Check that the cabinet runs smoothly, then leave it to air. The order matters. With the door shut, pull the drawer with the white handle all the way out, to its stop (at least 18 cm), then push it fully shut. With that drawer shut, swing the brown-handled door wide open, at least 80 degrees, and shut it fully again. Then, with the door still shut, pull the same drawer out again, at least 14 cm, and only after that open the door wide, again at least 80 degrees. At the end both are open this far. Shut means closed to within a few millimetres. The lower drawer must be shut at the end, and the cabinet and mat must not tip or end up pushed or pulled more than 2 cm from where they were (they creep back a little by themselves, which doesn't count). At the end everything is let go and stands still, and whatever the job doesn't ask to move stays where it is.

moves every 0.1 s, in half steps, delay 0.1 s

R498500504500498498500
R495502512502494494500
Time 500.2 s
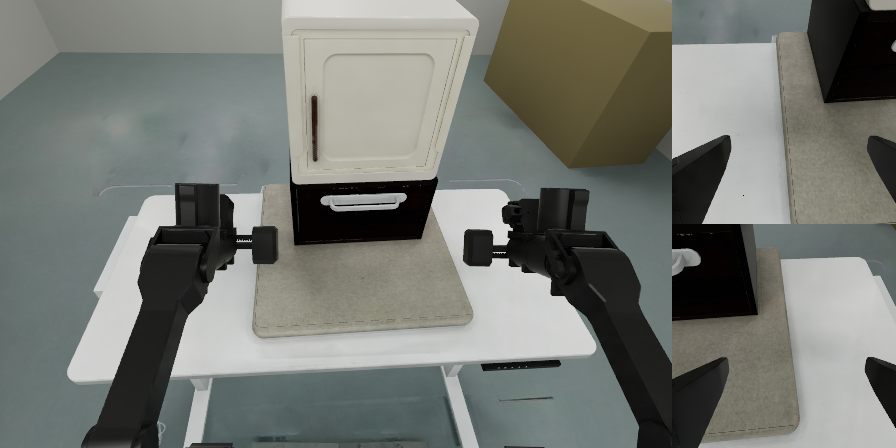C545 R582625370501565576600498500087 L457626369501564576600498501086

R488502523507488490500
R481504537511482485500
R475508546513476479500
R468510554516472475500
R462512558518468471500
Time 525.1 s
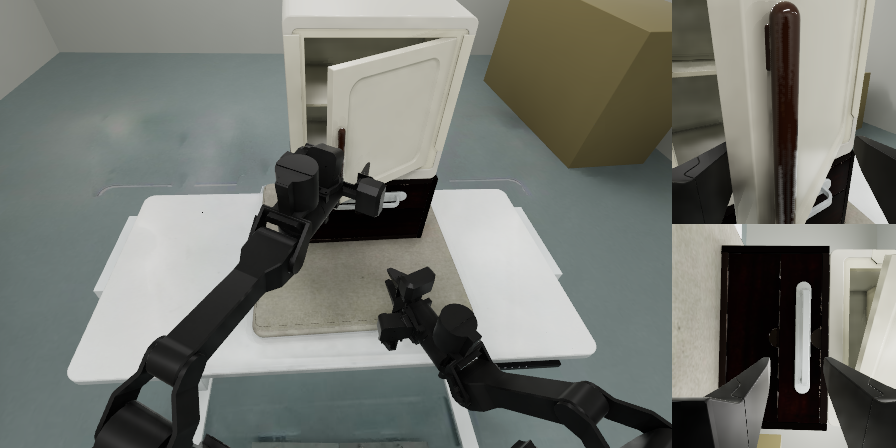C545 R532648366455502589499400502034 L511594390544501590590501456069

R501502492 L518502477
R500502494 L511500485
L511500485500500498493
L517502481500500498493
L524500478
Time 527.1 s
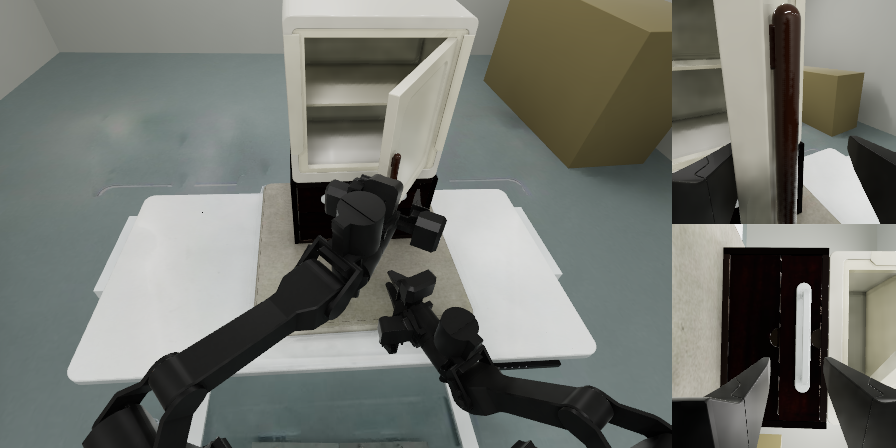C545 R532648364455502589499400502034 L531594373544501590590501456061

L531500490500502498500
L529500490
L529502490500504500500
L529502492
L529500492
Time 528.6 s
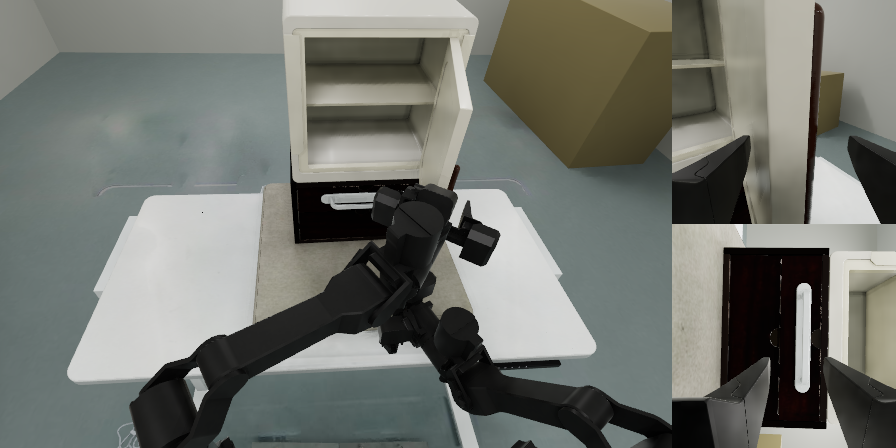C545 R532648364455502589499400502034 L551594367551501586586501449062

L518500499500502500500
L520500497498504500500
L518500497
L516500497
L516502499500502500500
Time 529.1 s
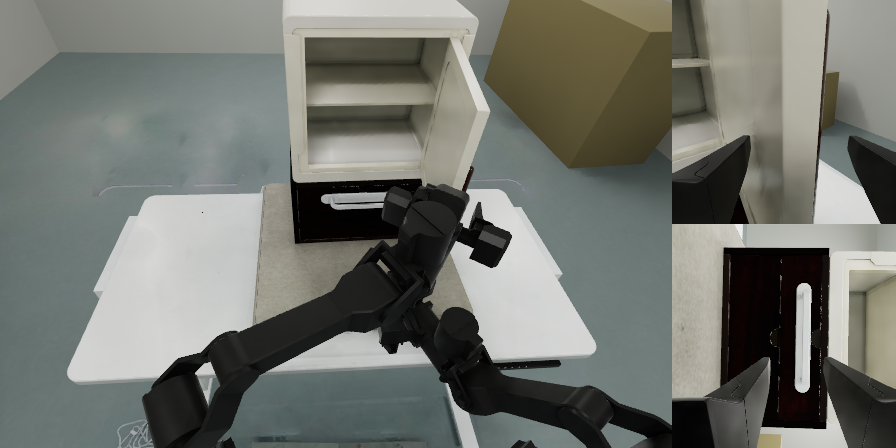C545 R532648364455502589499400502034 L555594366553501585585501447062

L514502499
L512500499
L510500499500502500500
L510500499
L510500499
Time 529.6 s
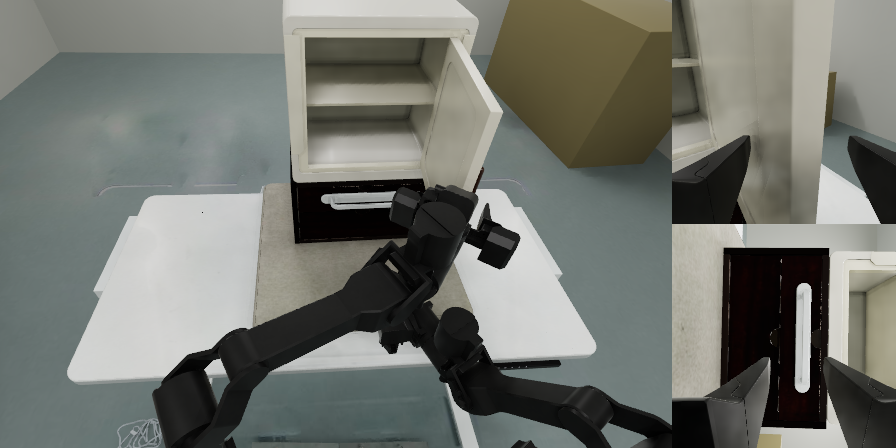C545 R532648364455502589499400502034 L558594366554501584584501446062

L510500499500502500500
L510498499
L510498497
L510500497500502500500
L508500499
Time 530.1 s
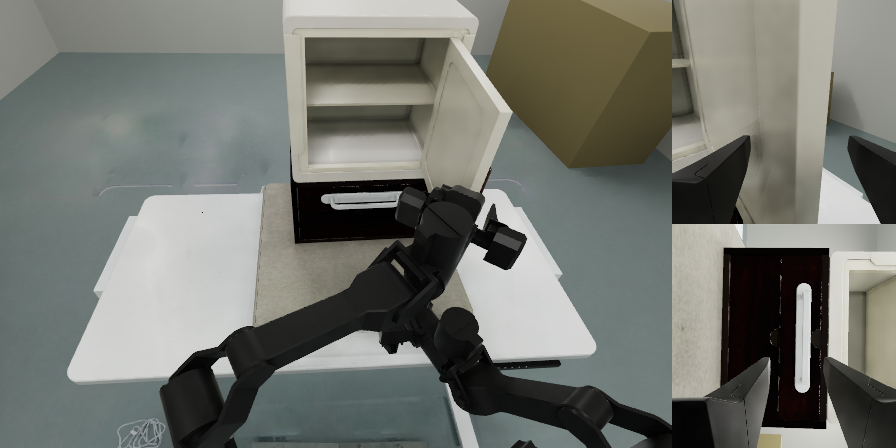C545 R532648364455502589499400502034 L561594366555501583583501445062

L510500499
L510502499500502500500
L506502498
L504500500
hold
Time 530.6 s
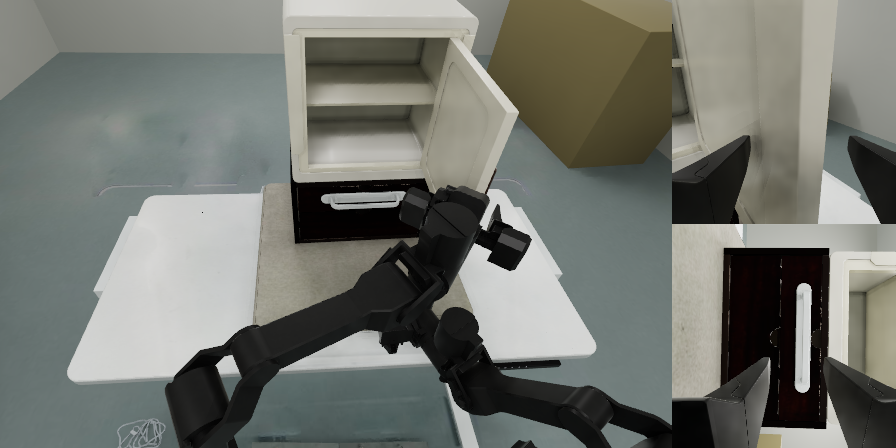C545 R532648364455502589499400502034 L562594366556501583583501444062

hold
hold
hold
R500500500500500502516 L488500505
R500500502500500502516 L477500510500496500500
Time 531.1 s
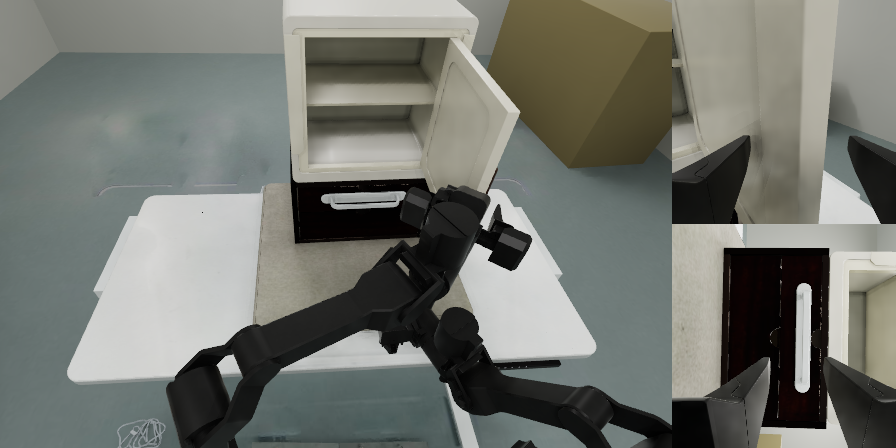C545 R532648364455502589499400502036 L562594366556501583583501444062

R500500500500500500512 L473500514
L474498506500496500500
L472500500500496500500
L470500500500496500500
L470502502500496500500
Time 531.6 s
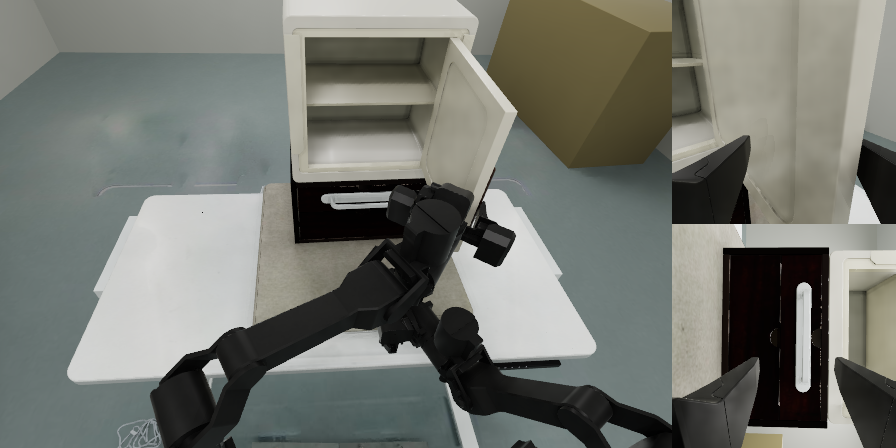C545 R532648365455502589499400502048 L556594367554501584584501446062

L466500502500494500500
L468500500
L468500500500496500500
L468500502500494500500
L470500502
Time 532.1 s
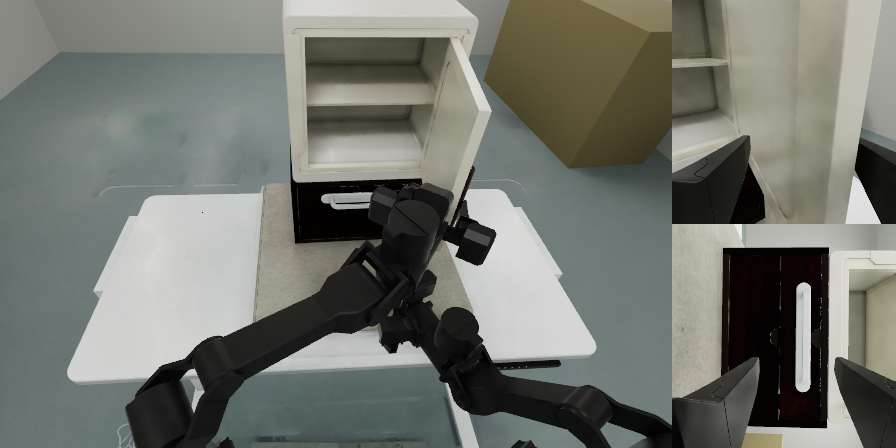C545 R532648365455502589499400502048 L549594367551501586586501449062

L474502502500496500500
L474500504
L472502506500496500500
L470500506500496500500
L470500504500496500500
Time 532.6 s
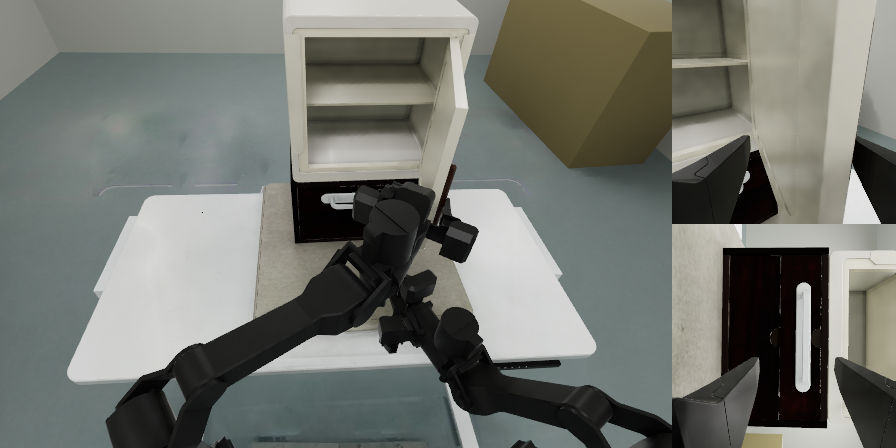C545 R532648365455502589499400502048 L542594368548501588588501452062

L470498506500496500500
L470500506500494500500
L470502506
L476500504
L475500508
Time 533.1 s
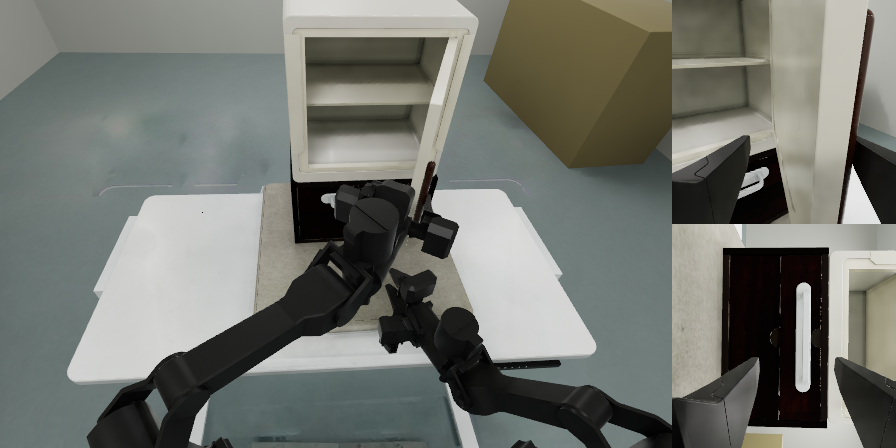C545 R532648365455502589499400502048 L534594370544501590590501456062

L473500510
L471500512500498500500
L473500512
L473500512
L471500512
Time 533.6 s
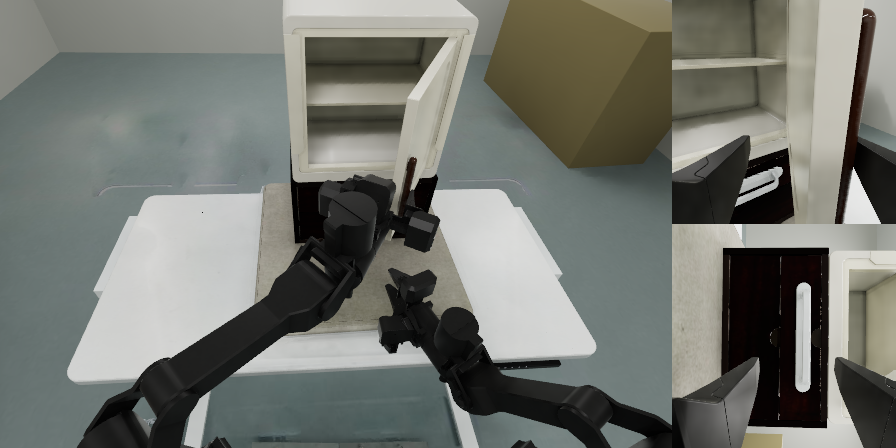C545 R532648365455502589499400502048 L528594373544501590590501456062

L471502512
L477502510
L477500510502498500507
L475500512502496500507
L475500514500496502500
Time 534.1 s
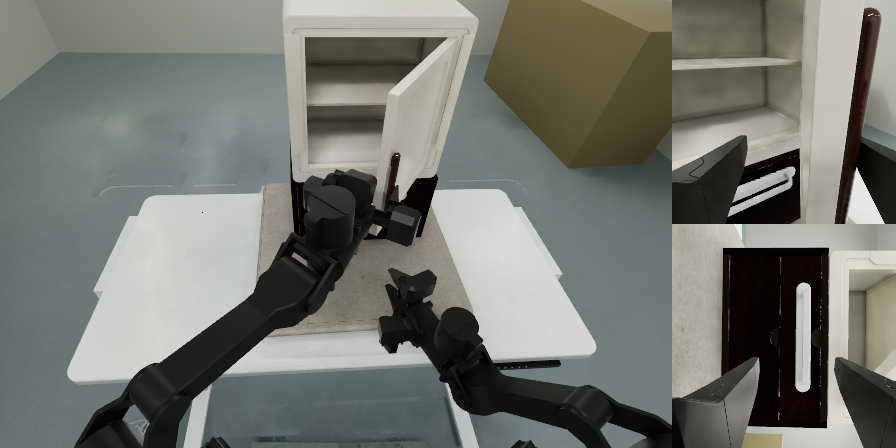C545 R532648365455502589499400502048 L521594376543501590590500457068

L473498516500494500500
L473500514
L473500514500494500500
L473500514
L477500512500496500500
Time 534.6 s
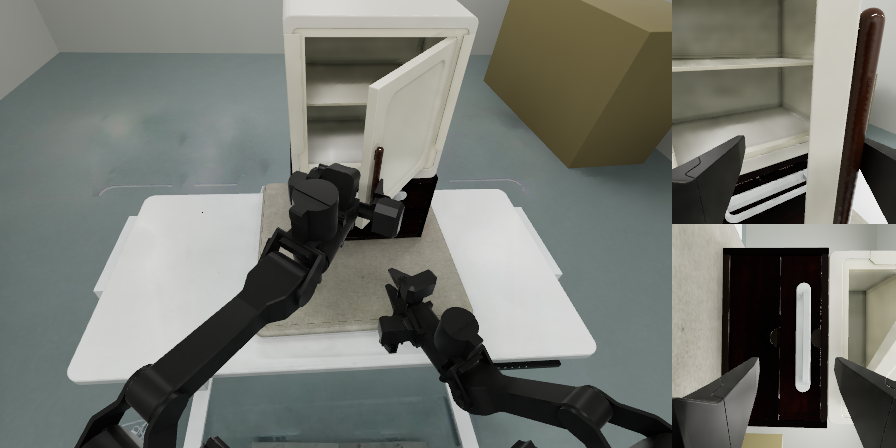C545 R532648365455502589499400502048 L515594379539501592592500461068

R500498506 L477498514500496500509
R499498510 L477498514500494500509
R499498512 L475498516
R497498512 L475500518500496500500
R497498512 L475500520500494500500
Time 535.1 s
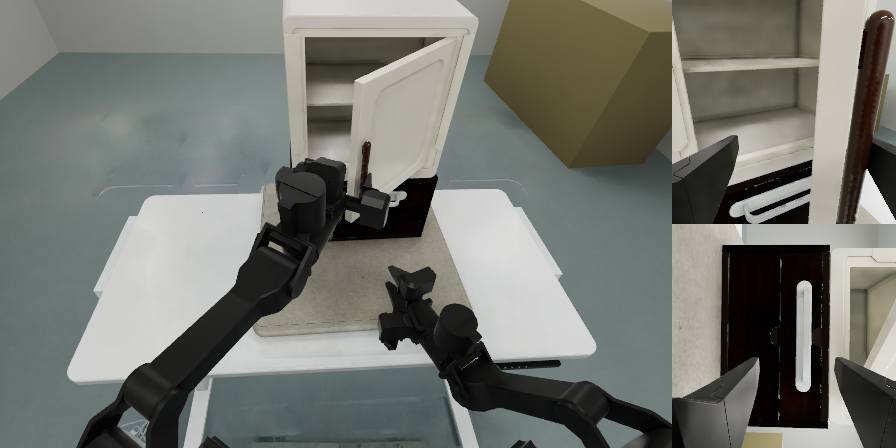C545 R532648366456503590499400503048 L509594383535501594594500465077

R497496512 L477500518502494500500
R497498512 L477500518500494500500
R497498512 L479500515
R497498516 L479498517500496500509
R497496522 L479500521500494500509
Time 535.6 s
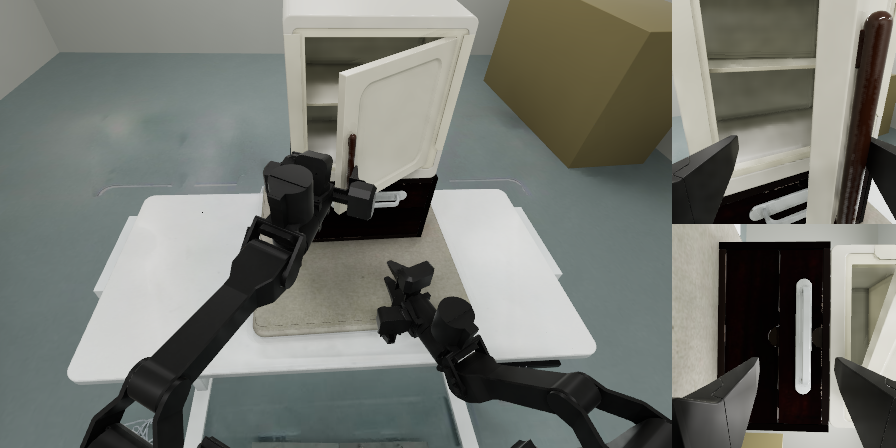C545 R532647369456503590499400503048 L503594388531501595595500469079

R496494528 L478500523500494500500
R498494528 L479500521500494500500
R498494528 L479500521
R496496526 L479498521502494500500
R494496526 L476500522500494500500
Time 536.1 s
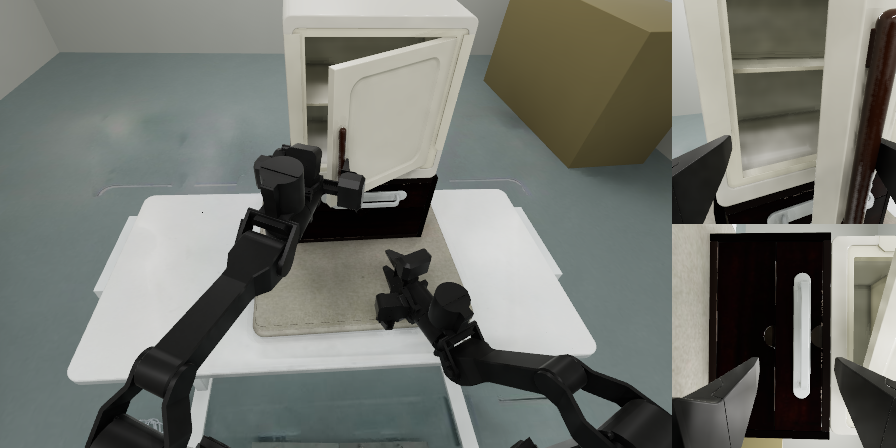C545 R531646376456502590500400503048 L498594393527501596596500473085

R496496524 L481500519
R498496524 L483500521500494500500
R496496524 L484498523502492500500
R496496526 L482498527500490500500
R496494528 L482498527500490500500
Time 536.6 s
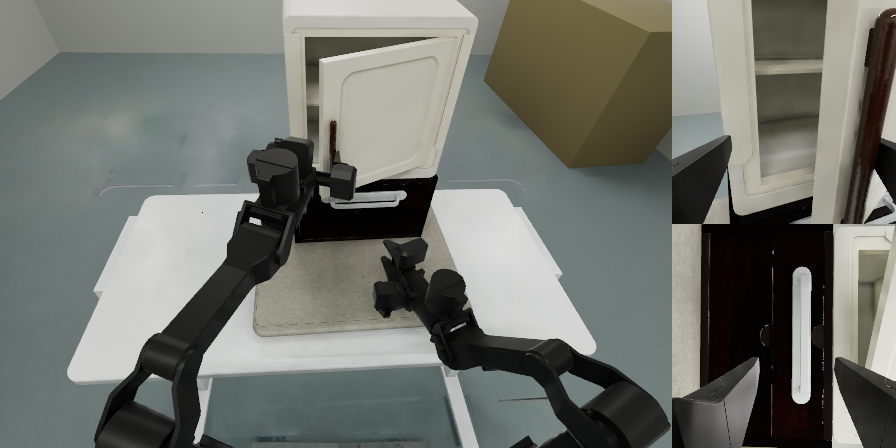C545 R531646382456503590500400503048 L493594399522501597597500478085

R498494528 L482498525500490500500
R498496528 L484500525500490500500
R496496528502500500500 L484500527500490498500
R497498522 L486500523500492500500
R498496522 L486500523500492500500
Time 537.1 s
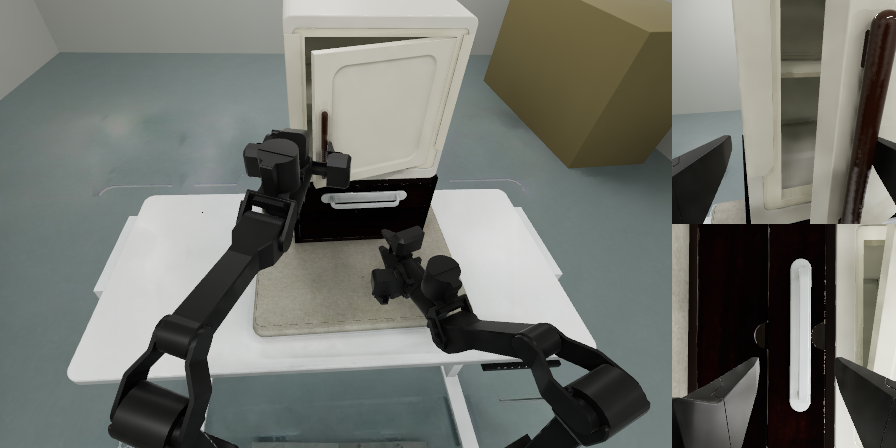C545 R530645389456502590500400502048 L490594405514501599599501486085

R498494526 L490500525500492500500
R496496528 L490500527500490500500
R496496524 L490500525500490500500
R497496522 L492500524500492498500
R499496520 L493498522502494498500
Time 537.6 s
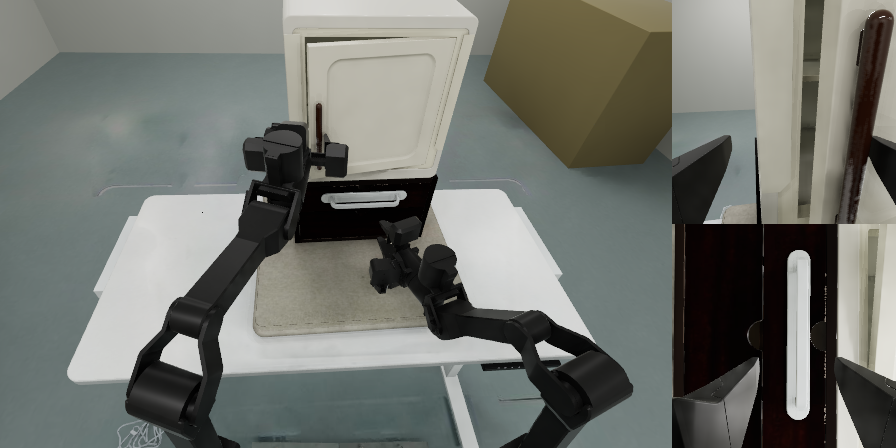C545 R530644395456502590500400502048 L487594411507501600600501493085

R497498518 L493500520500494500500
R497498516 L493500518500494500500
R497498516 L493498516500494500500
R497498514 L495500514
R499498510 L495500510500496500500
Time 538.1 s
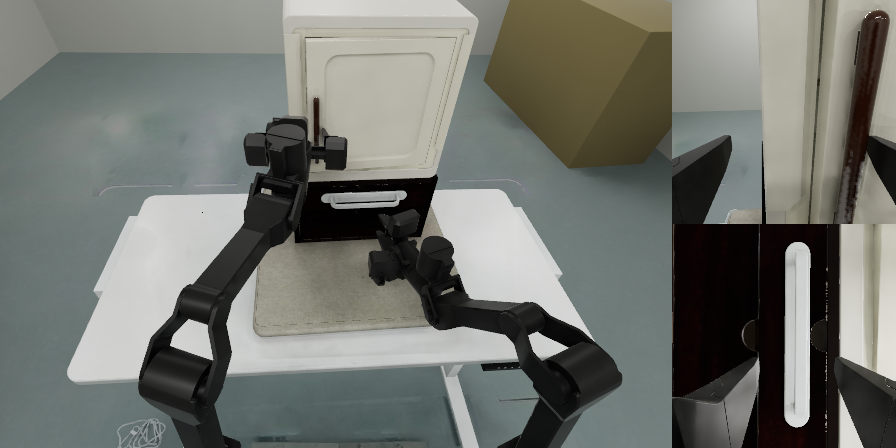C545 R529643399456502590500400502048 L486594416502501600600500498085

R499498510 L495502508
R499498510 L499500508500496500500
R497498510 L500498506
R497498510 L500500506
R497498510 L498502506
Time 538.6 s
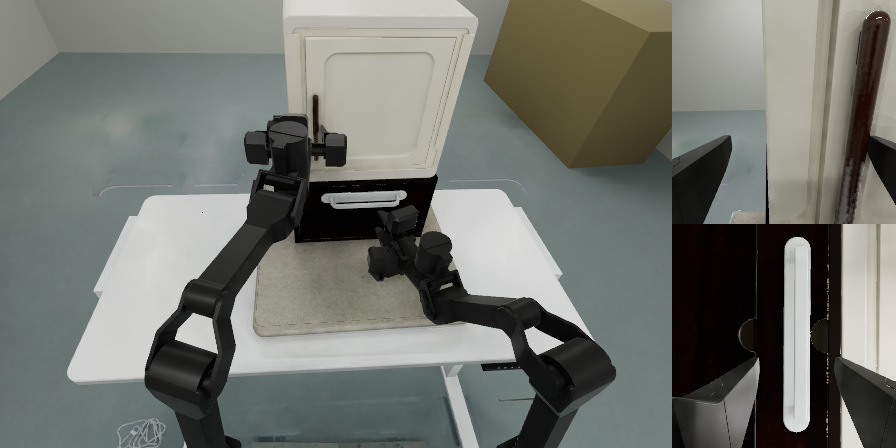C545 R529643402456502590500400502048 L485594418500501600600500500085

R499498508 L498500506500498500500
R499498508 L498500504
R499498508 L498498504
R499500510 L500500504
R499500510 L500500504
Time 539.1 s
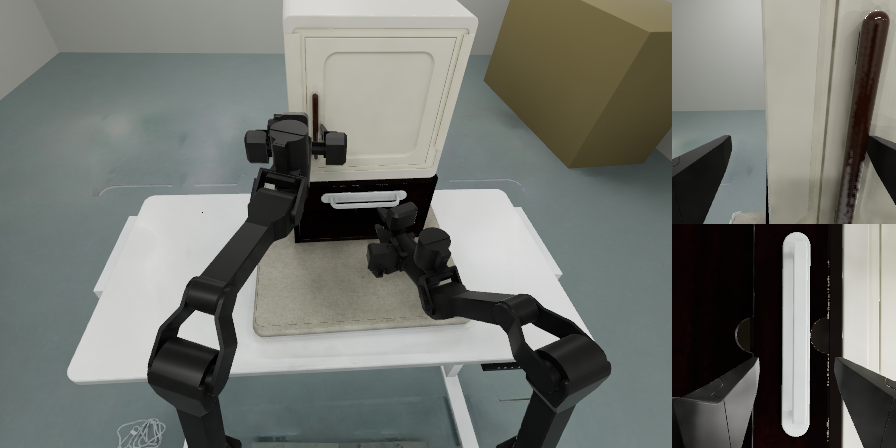C545 R529643404456502590500400502048 L485594419499501600600500501085

R499498510 L500500502
R497498508 L498500504
R498498506
hold
hold
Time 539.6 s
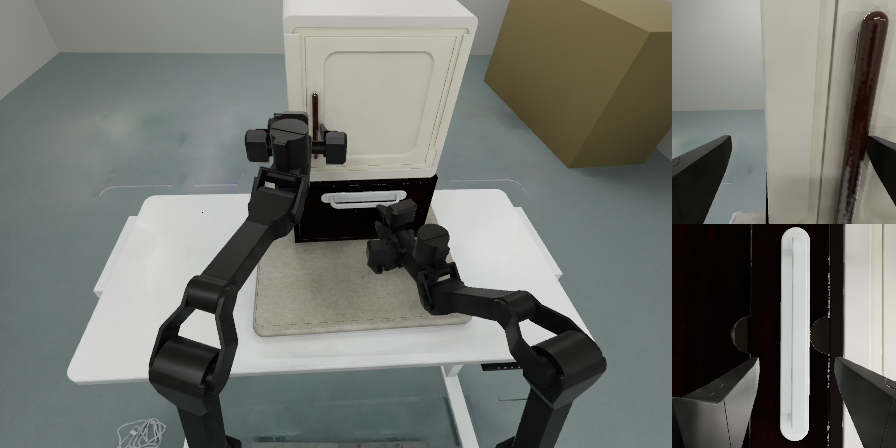C545 R528643406456502590500400502048 L485594419499501600600501501085

hold
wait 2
R499500512500500500482
R495500522502500498482
R494498524502500498488
R496500524500500500507
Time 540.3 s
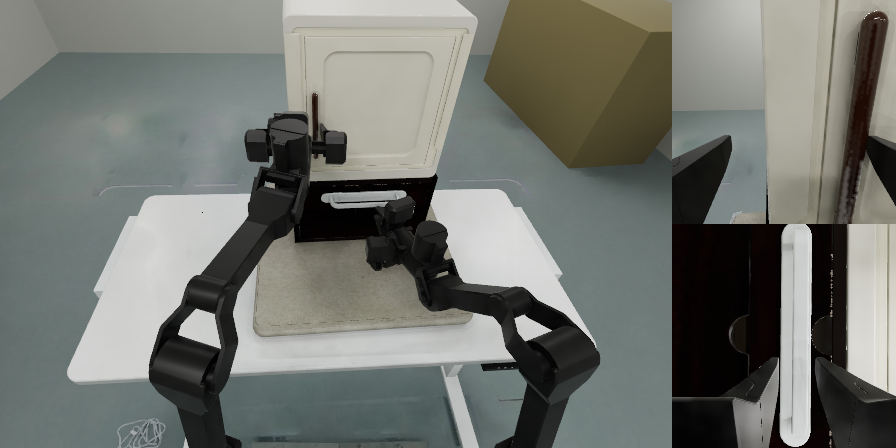C545 R528643409456502590499400502023 L485594419499501600600501501085

R498496528500500502506
R496496530500500500506
R496498526500500500506
R498500522500500500506
R499500516500500500506
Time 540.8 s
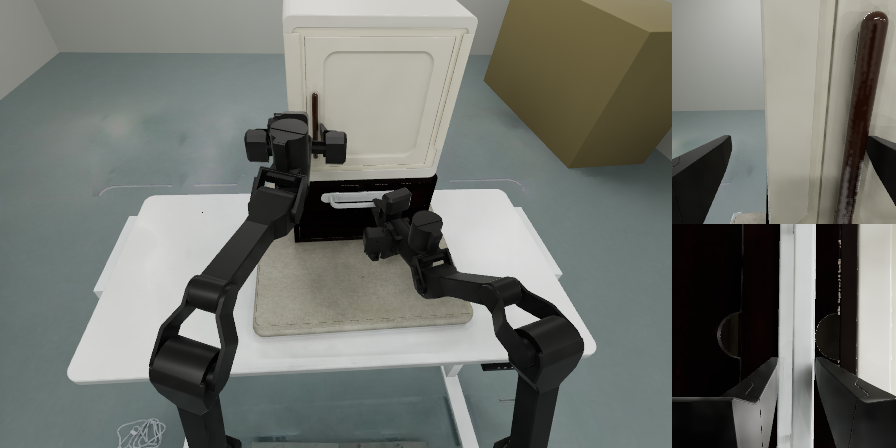C545 R527643415456502590499400502024 L485594420499501600600501501085

R499500512500500500506
R498498504500500500476
R500498502500500500476
R500498500502500500485
R500502500500500500490
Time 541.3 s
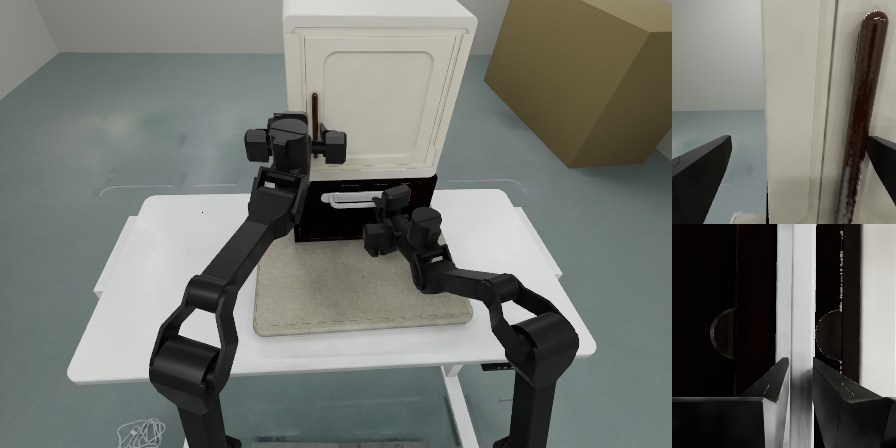C545 R527642417456502590499400502011 L485594420499501600600501501085

R500502500500500500490
R500502500500500500490
R501502492 L503502490
R503502484 L505502478
R504502476 L508502474
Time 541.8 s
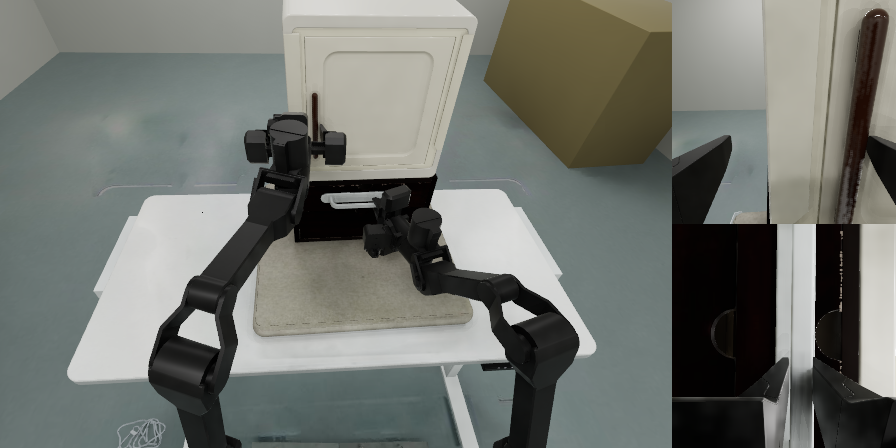C545 R527642416456501590499400501011 L485594419499501600600501501085

R504502472 L506496476
R504502470 L507498478
R504504468 L507498478
R502504468 L508500476
R502502470 L508500476
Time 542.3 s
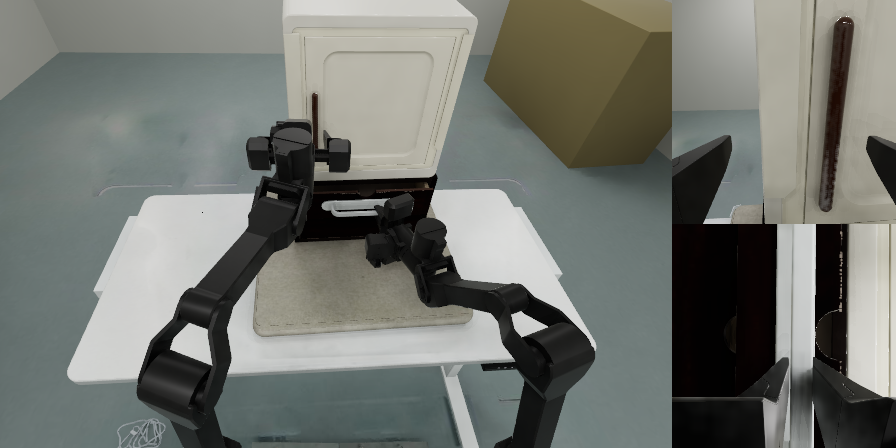C545 R528642409455501590499400501011 L487594413499501600600501501085

R502504478 L505498482
R503504478 L507498488500502498464
R504502474 L511498489500502498464
R502502470 L515500487500502500479
R502504470 L515500487
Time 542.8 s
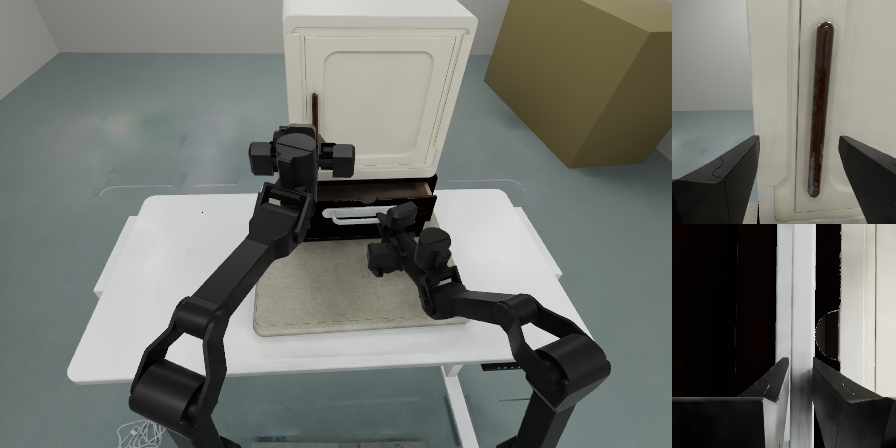C545 R529642403455501590499400501011 L489594409500501600600501500047

R502504468 L515500487500500500506
R504504468 L513498487
R503504478 L509498491
R503504478498500500490 L504498494
R504504474 L506498496
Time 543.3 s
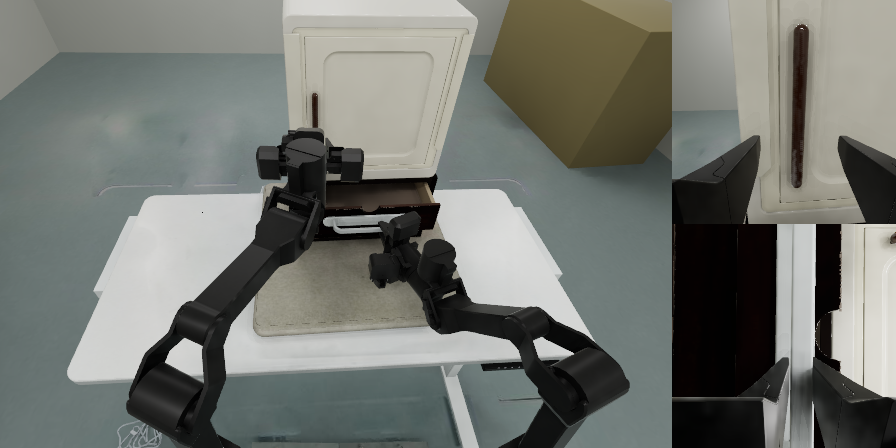C545 R529642396456501590499400501011 L492594407500501600600501500049

R504504470 L506498496
R502502470 L506498496
R502504472 L506498496
R502504474 L506500496
R502504476 L504500498
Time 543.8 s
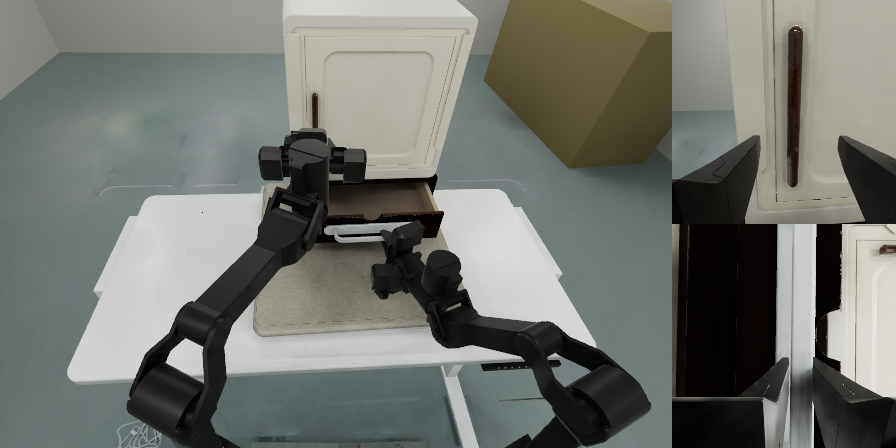C545 R530642390456501590499400501011 L493594406500500600600501500049

R503504478
R503502480
R501502482
R501502484
R501502486
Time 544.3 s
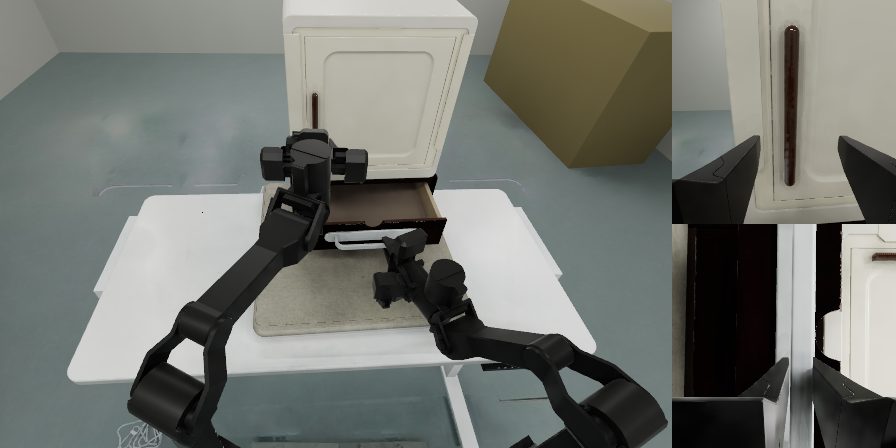C545 R530642385456501590499400501011 L494594406500501600600501500049

R501502488
R501502488
R503502488
R503502490
R501504490
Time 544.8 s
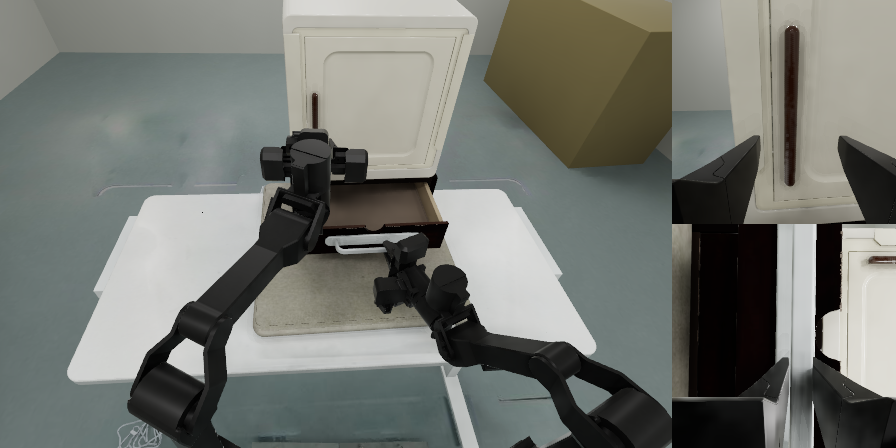C545 R531642382456501590499400501011 L494594406500500600600501500049

R501502490
R501502488
R501502490
R501502490
R503500490
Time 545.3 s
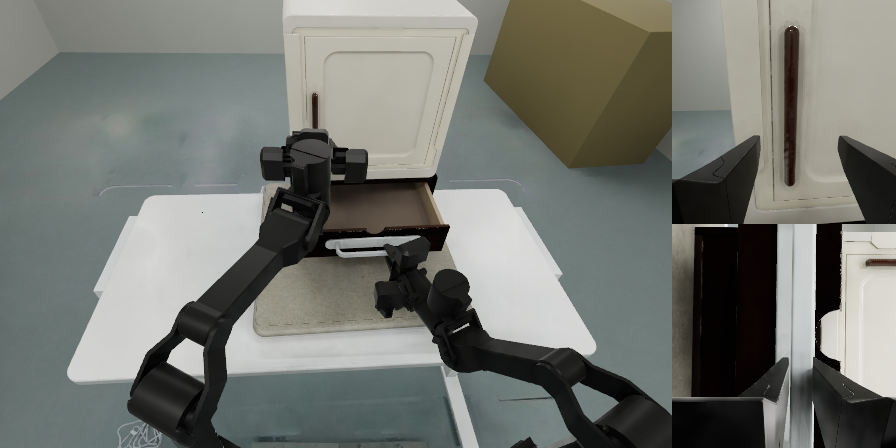C545 R531642380456501590499400501011 L494594406500500600600501500049

R503502490
R501502490
R500502494
hold
hold
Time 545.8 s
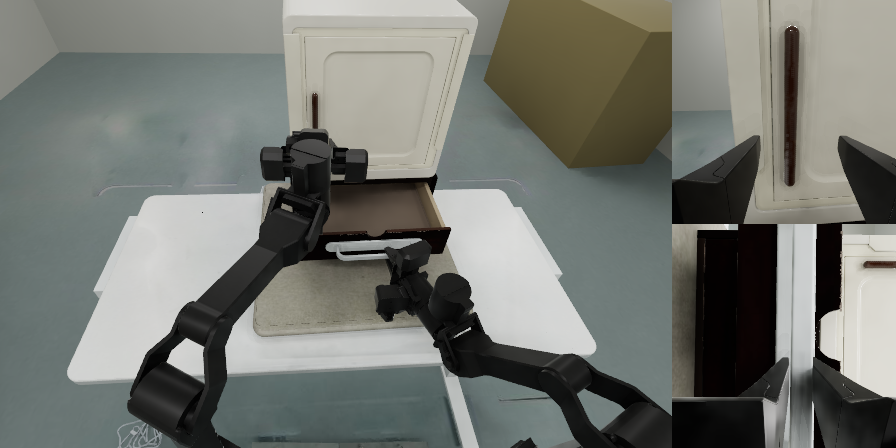C545 R531642378456501590499400501011 L494594406500500600600501500049

hold
hold
R500500500498500500540 L499498512500500500477
R500500500498500500540 L498498524500500500477
R500500500500500500535 L498498530500498500489
R500496500502502500515 L500500524500498500510
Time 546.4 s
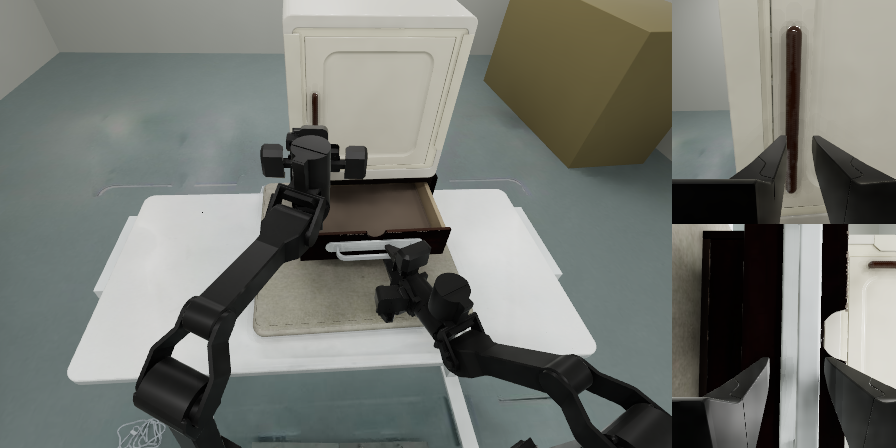C545 R531643378456503590499400502042 L494594409499501600600501501023

L498500524
L498498526500496500500
L496500526
L497500522
L499500520
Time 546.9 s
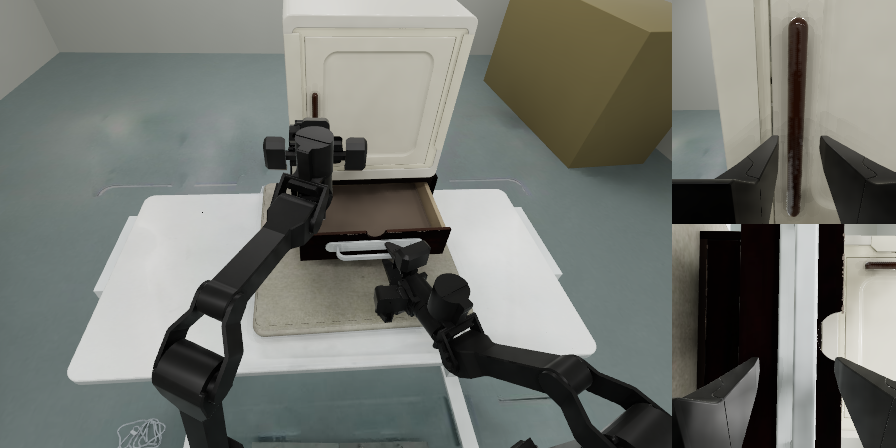C545 R531643377456502590499400502048 L493594415497501600600501503026

L499500516
L499500512500498500500
L497498508500498500474
L500500504500500500474
L500498500500500500489
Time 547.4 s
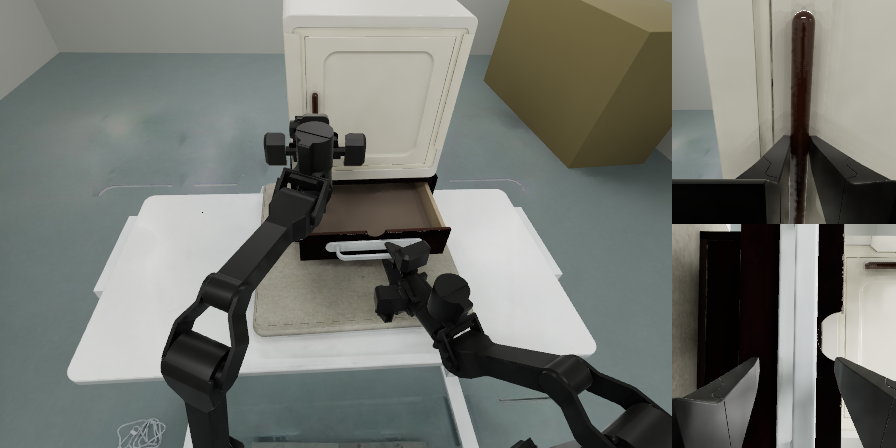C545 R531643377456502590499400502048 L493594418496501600600501504011

L502500500500500500490
L500500500500500500490
L500500500500500500490
R501500490 L502500494
R502500478 L503500488500502500490
R502502472 L503502478
R504502472 L508500472500504500490
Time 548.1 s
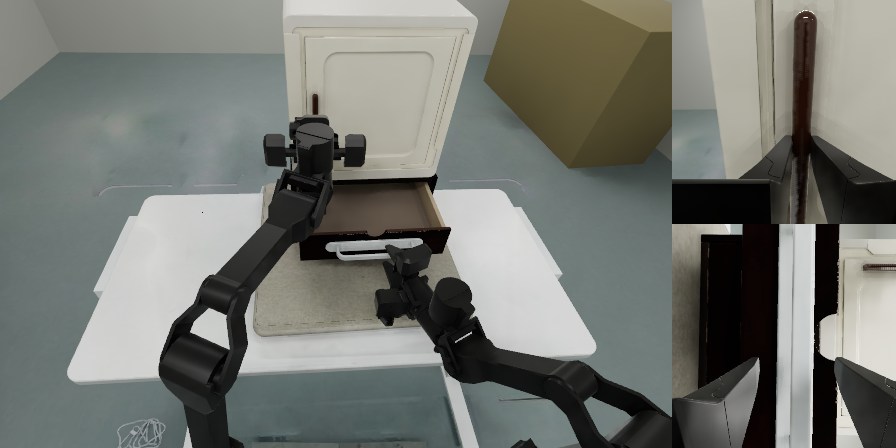C545 R531642375456502590499400501048 L493594417496501600600501504010

R504502472 L508500470500506500491
R504502472 L508502470
R504500474 L508500474
R503500478500500500538 L510500475500504500491
R503502480500500500538 L510500473500506500491
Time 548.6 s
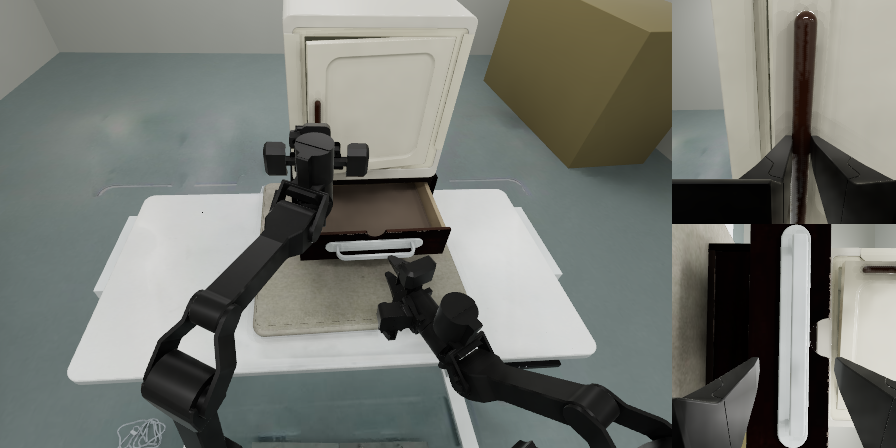C545 R532642368456502590499400501054 L494594410498501600600501502010

R501502480500500500527 L510498471500506500491
R501500480500500500506 L512500471500506500491
R503500484 L512500475
R503500492 L509500485500506500540
L505500490500506500540
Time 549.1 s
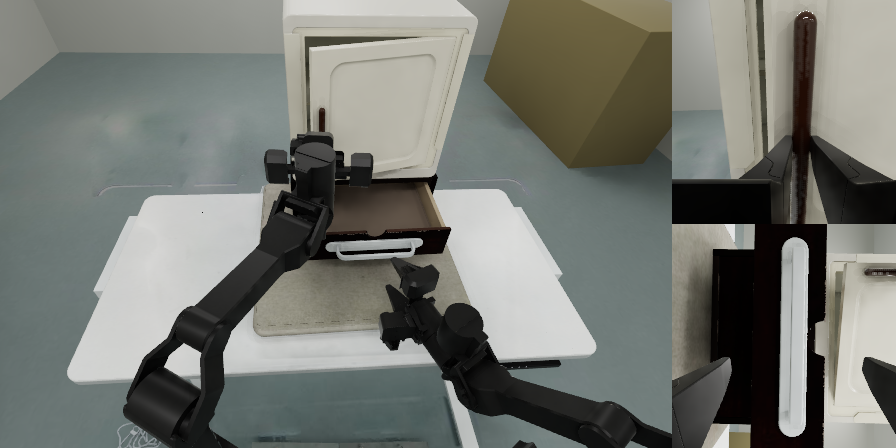C545 R532642363456501590499400501084 L497594403502501600600501498012

L497498490502508500540
L493500485500510502540
L487500489500516502523
L486500493500520502513
L488500501500524502500
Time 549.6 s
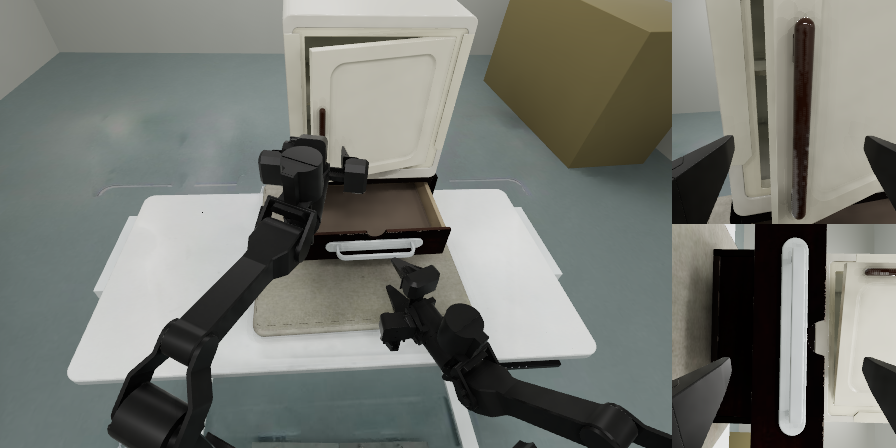C545 R532642363456501590499400501084 L496594401513501599599501487081

L493498508502526500500
L503498514502526500500
L507500520500526502500
L512500523500524502500
L514500525500522502500
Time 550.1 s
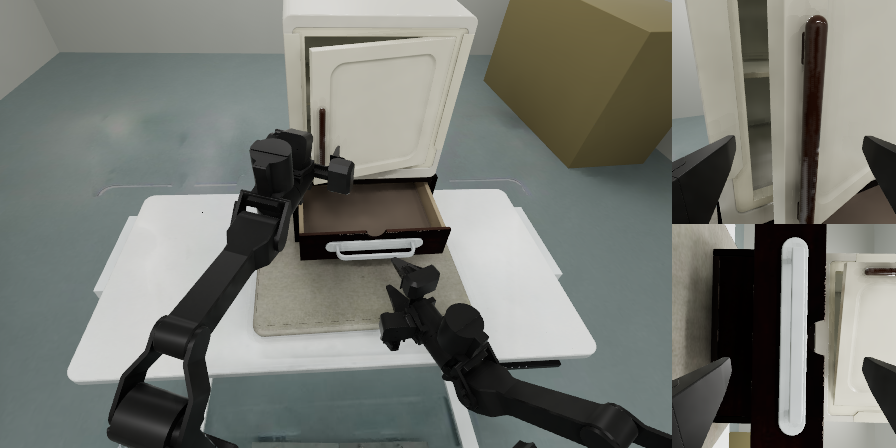C545 R532642363456501590499400501084 L495594404534501594594501466080

L511500515500512500500
L513498513500510500500
L517500517500510500500
L513498513502506500500
L514502499
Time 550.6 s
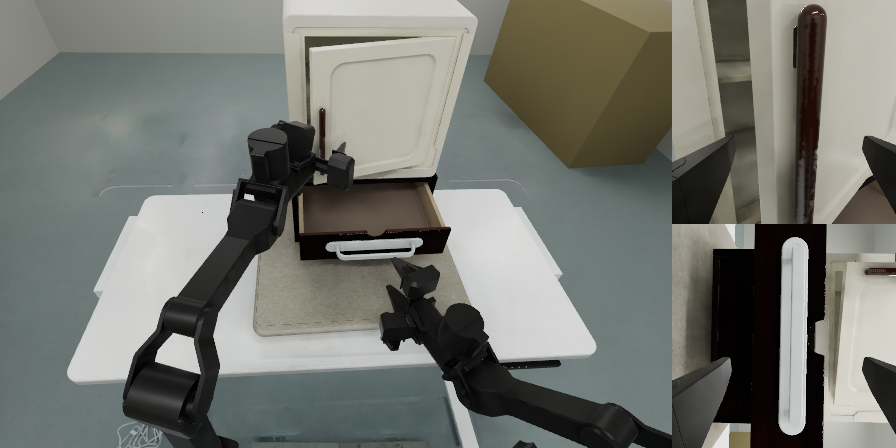C545 R532642363456502590499400501084 L499594408544501590590501456080

L521500489
L527500488
L521500481
L514500477
L512500473
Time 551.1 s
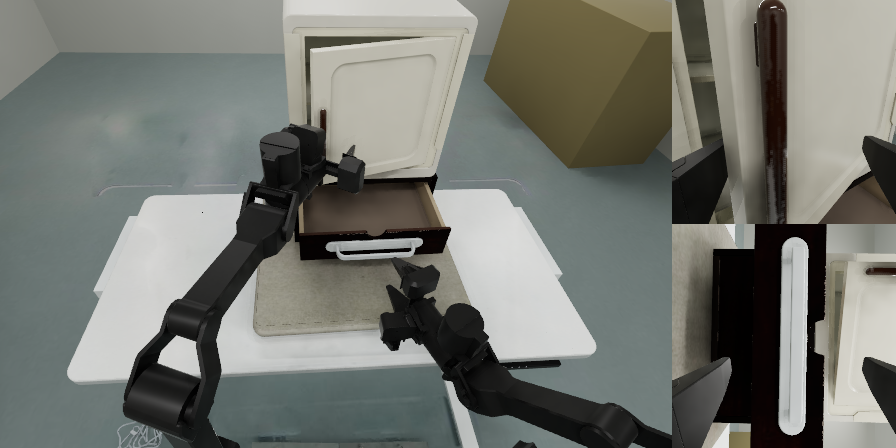C545 R532642363456502590499400501084 L503594405544501590590501456080

L514500473
L514500473
L514500473
L514502473
L509500481
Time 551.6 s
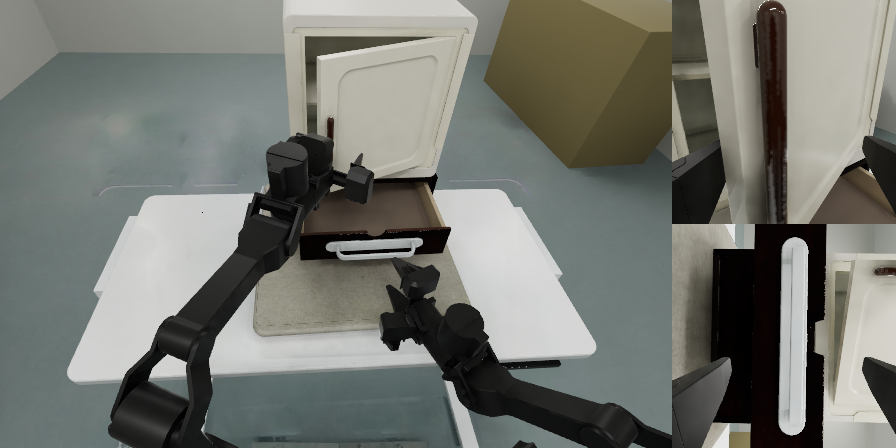C545 R532642363456502590499400501084 L507594398544501590590501456080

L511500483498502500490
L513500479498500498490
L516498473
L518500475
L516498477
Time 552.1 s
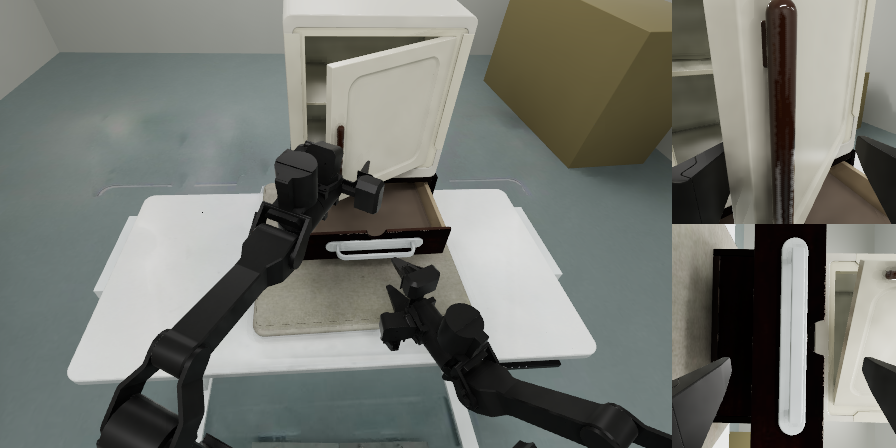C545 R532642363456501590499400501084 L511594393545501590590501455070

L518500475
L516502475
L511502483
L513500483500500500492
L517498481500500500492
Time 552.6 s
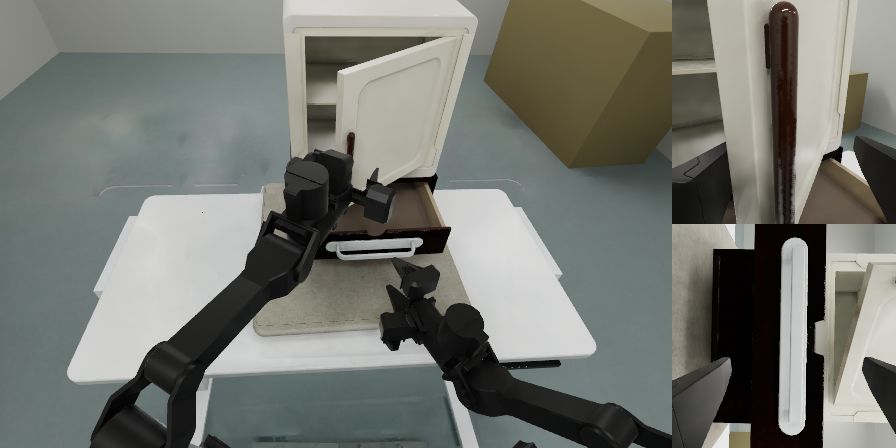C545 R532642363456502590499400501084 L514594387544501590590501456067

L523500480
L521500479
L521502479
L521500479
L521500479
